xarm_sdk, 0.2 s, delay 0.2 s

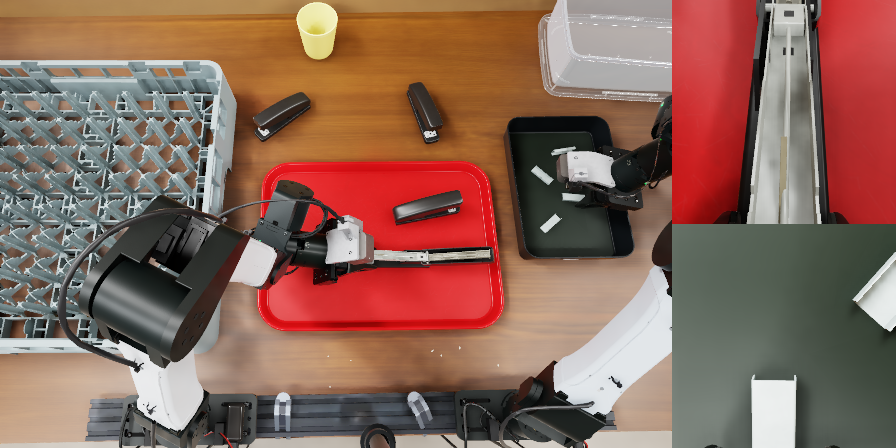R 356 -414 20, 0 24 -97, 99 -11 -2, 33. L 249 -28 16, -3 -88 -47, -100 3 1, 29. Camera 64 30 785, 31 0 -95, -2 -100 0
right.set_servo_cartesian([355.9, -413.7, 19.7, -178.6, -13.8, 83.4])
right.set_gripper_position(296)
left.set_servo_cartesian([248.8, -28.1, 16.3, 179.0, -61.8, -90.6])
left.set_gripper_position(261)

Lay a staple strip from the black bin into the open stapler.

right.set_servo_cartesian([353.7, -413.0, 14.3, -178.1, -14.2, 83.3])
right.set_gripper_position(264)
left.set_servo_cartesian([243.4, -26.9, 14.2, 178.5, -61.8, -91.1])
left.set_gripper_position(0)
